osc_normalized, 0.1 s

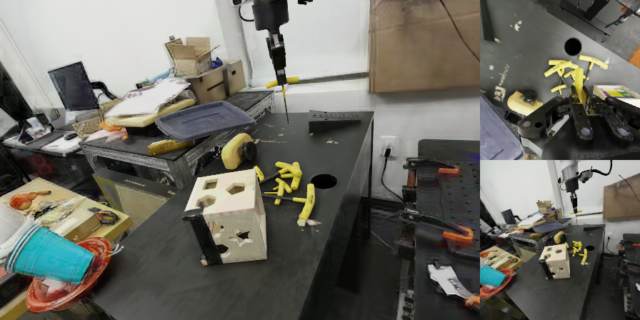R 485 -40 299, -2 -2 -100, -45 89 0, 13. Camera 236 539 440, 53 -71 -47, -85 -48 -22

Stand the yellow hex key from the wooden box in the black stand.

[-0.006, -0.050, -0.004, 0.000, 0.000, 0.000, 0.99]
